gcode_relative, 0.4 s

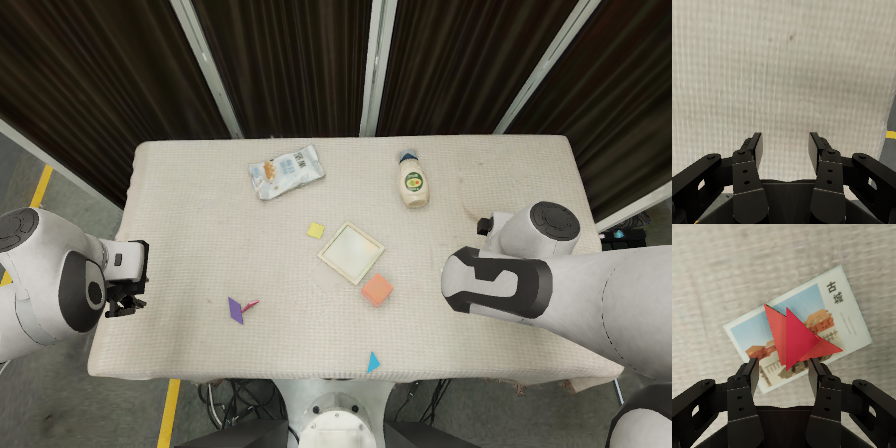R 402 -314 54, -1 1 -100, -18 -98 -1, 45. L 361 400 111, 0 0 -100, -99 -11 0, 42. Camera 183 -17 866, 40 2 -92, 1 -100 -1

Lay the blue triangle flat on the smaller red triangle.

T1 G91 G1 X-35.1 Y46.3 Z5.6 A-0.4 B-0.1 C-0.6 S45.5
T2 G91 G1 X0.0 Y0.0 Z0.0 A0.0 B0.0 C0.0 S41.9
